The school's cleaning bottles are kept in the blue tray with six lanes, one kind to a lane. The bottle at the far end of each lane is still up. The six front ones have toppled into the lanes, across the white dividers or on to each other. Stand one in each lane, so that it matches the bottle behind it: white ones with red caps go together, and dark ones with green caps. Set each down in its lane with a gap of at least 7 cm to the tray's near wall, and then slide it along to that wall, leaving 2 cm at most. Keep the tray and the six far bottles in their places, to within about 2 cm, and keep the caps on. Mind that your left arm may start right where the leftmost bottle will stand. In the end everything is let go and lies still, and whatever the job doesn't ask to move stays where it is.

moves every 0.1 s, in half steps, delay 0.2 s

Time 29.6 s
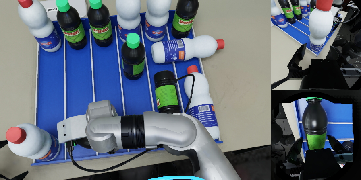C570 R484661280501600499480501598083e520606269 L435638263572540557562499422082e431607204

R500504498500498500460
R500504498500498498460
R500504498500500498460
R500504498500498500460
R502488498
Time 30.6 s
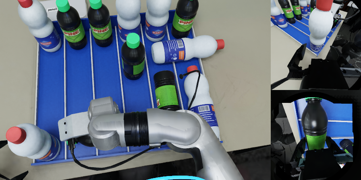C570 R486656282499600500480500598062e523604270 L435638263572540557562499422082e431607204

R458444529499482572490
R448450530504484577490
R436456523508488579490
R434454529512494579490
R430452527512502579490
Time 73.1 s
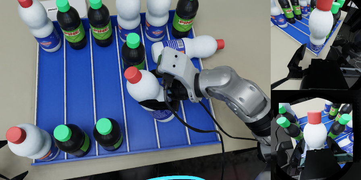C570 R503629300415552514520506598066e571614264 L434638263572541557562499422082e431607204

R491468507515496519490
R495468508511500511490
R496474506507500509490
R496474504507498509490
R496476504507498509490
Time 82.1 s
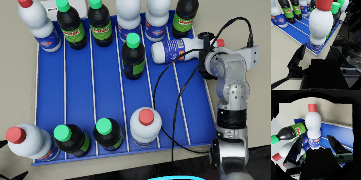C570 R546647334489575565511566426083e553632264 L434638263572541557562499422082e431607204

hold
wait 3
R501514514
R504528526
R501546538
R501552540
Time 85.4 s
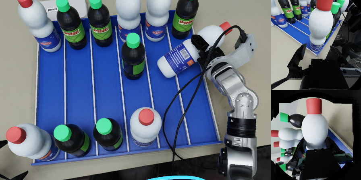C570 R544645340474542587556580478060e559636258 L434638263572541557562499422082e431607204

R457438461560448482490
R457442455557448484490
R458442451557448484490
R460446447557448486490
R462444447559448486490
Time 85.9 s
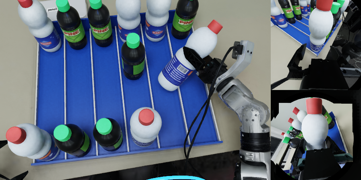C570 R535638330442516580567565536060e568636251 L434638263572541557562499422082e431607204

R466448443557448486490
R469452439557448486490
R473460438555446486490
R477464438553446486490
R484472441551450486490
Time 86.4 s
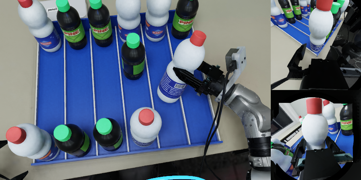C570 R527632319417502556552540576060e572634249 L434638263572541557562499422082e431607204

R486474443549450486490
R492480453541460489490
R497482464535468491490
R502482480522484498490
R504480494516494501490
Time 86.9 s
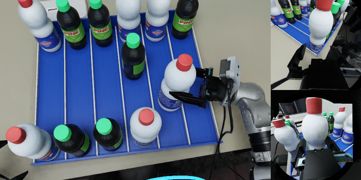C570 R521630306402502520520509597060e573632250 L434638263572541557562499422082e431607204

R506480502510500505490
R506480504508502507490
R508478507508502507490
R508478507508502507490
R506478506508502507490
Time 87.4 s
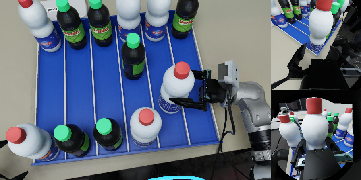C570 R521631303401504514514503599060e573631251 L434638263572541557562499422082e431607204

R504484504504502504490
R502492502
hold
hold
hold
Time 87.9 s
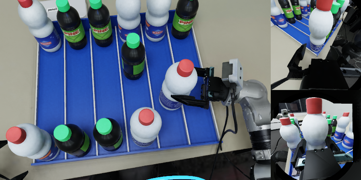C570 R522628304401501515515501599060e573631251 L434638263572541557562499422082e431607204

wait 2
R494516498
R490532495502500498490
R492546497
R496558498
R498548500
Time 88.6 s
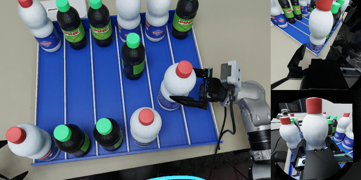C570 R521630304401500515515500599060e572632251 L434638263572541557562499422082e431607204

R498540498
R498528498
R498520496
R499514490
R499512484
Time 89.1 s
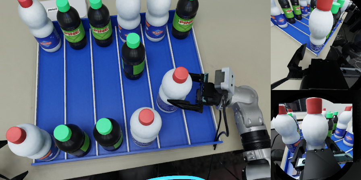C570 R521637304401501516516499599060e571635250 L434638263572541557562499422082e431607204

R500510468
R503510456
R504510442
R503510434
R503510430
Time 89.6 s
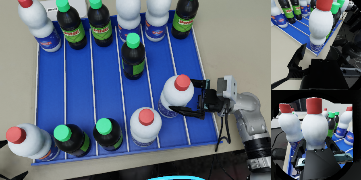C570 R522637299401501516516498599060e573635245 L434638263572541557562499422082e431607204

R503510430
R503508436
R502508442
R503510458
R502510470
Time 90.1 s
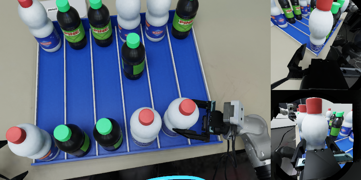C570 R523637286401501516516498599060e578635233 L434638263572541557562499422082e431607204

R501510482
R501510488
R501508492496500500524
R500506494496500500524
R500508494496500500520
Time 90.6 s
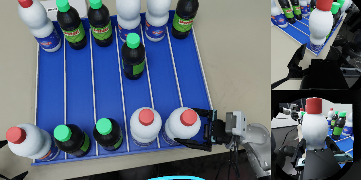C570 R523637281401501515515498599061e580634229 L434638263572541557562499422082e431607204

R500518494492500495500
R502520494492502495500
R502520494492502495500
R502520496490502495500
R500516496492500497500
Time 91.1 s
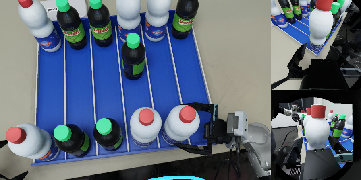C570 R523635281401499515515497599082e580634229 L434638263572541557562499422082e431607204

R500514496
R500510498
R500506500
hold
hold
